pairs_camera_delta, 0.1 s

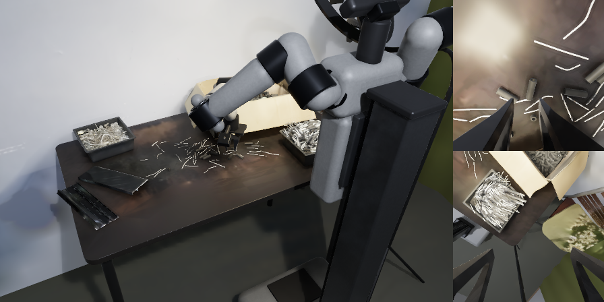R 417 -395 1183, -15 62 77, 36 -69 62, 89. L 18 -12 1331, 2 82 57, -96 -14 23, 27. Camera 814, 0 -81 -58

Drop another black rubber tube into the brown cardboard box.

L: position x=-6 y=+9 z=+14 rotation rx=+0.5 ry=-0.8 rz=+0.5 grip=+1
